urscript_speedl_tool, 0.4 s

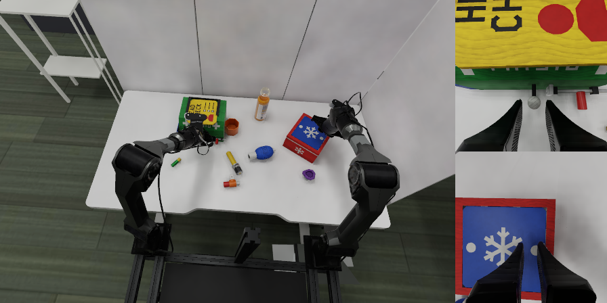R 410 828 547, 15 93 34, 82 8 -56, 14. L -98 883 545, 6 85 53, 100 -1 -9, 25. Camera 961, 2 88 48, 100 -2 0

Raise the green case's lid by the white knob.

speedl(in_tool([0.000, 0.000, 0.000, 0.00, 0.00, 0.00]), a=5) # right
rq_move(218) # right
speedl(in_tool([-0.002, 0.005, 0.043, 0.00, 0.00, -0.01]), a=5) # left
rq_move(193) # left
